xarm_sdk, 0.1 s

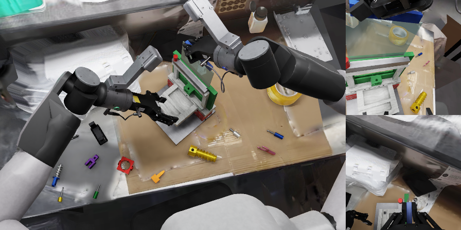R 503 -123 321, 66 27 -70, 36 -93 -2, 9. L 399 -27 200, -18 -69 -70, -94 -8 33, 70. Camera 108 61 1099, 29 -10 -95, -34 -94 0
right.set_servo_cartesian([502.7, -123.0, 321.4, -178.4, -45.7, 19.9])
right.set_gripper_position(108)
left.set_servo_cartesian([399.4, -27.0, 200.3, 154.8, -39.4, -68.4])
left.set_gripper_position(850)

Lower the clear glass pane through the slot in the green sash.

right.set_servo_cartesian([504.0, -122.0, 317.5, -178.6, -44.6, 20.5])
right.set_gripper_position(0)
left.set_servo_cartesian([399.4, -27.0, 200.3, 154.9, -39.4, -68.4])
